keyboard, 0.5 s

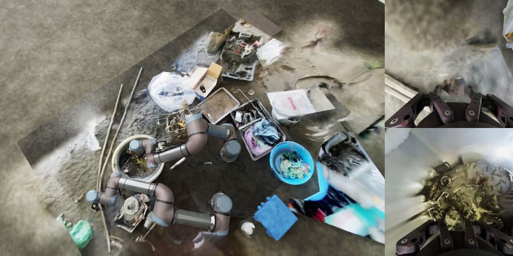R -411 1646 356, 0 100 0, -72 0 -70, 42. L -697 1674 -7, -9 99 -6, 54 0 -84, 76. Camera 1683, 0 94 34, 100 0 0

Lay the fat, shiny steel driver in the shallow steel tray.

R> z13
